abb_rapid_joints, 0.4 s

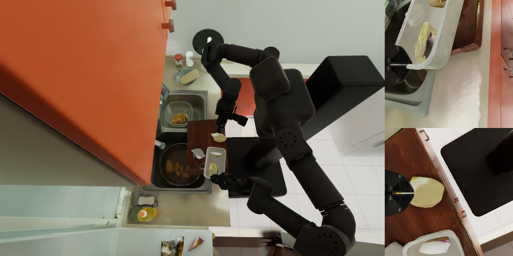R joints 101 -145 -72 -150 22 54 79, 208 -12 121, 1 8 -100, 44 90 8, 3. L joints -63 107 -110 -145 -85 -7 -21, 255 263 79, 50 -32 -80, 8 94 -32, 2. Camera 370 481 1120, 1 -46 -89, -100 -1 0
T_ROB_R: MoveAbsJ [100.5,-145.0,-72.5,-150.0,22.4,53.9,79.0], vmax, fine, tool0;
T_ROB_R: g_MoveTo 2.9;
T_ROB_L: MoveAbsJ [-63.3,107.0,-110.3,-144.7,-85.4,-6.7,-20.8], vmax, fine, tool0;
T_ROB_L: g_MoveTo 2.4;

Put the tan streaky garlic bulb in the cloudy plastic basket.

T_ROB_R: MoveAbsJ [101.1,-150.5,-71.2,-144.0,20.9,53.4,81.3], vmax, fine, tool0;
T_ROB_R: g_MoveTo 65.4;
T_ROB_L: g_MoveTo 0.0;
